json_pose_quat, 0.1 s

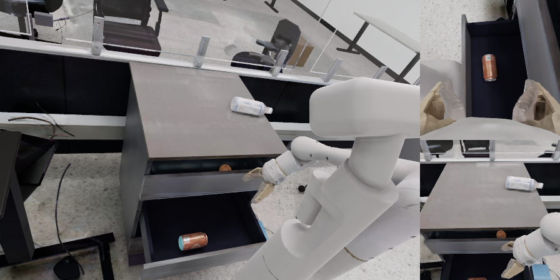R 318 -74 -83, 0 55 -83, 100 -6 -3, 92. Camera -208 510 700, 65 -41 -64, -29 -91 29
{"arm": {"position": [0.318, -0.074, -0.083], "rotation": [0.210, -0.699, -0.654, -0.199], "gripper": 0.092}}

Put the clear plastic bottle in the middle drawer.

{"arm": {"position": [0.321, -0.077, -0.068], "rotation": [0.205, -0.701, -0.652, -0.202], "gripper": 0.093}}
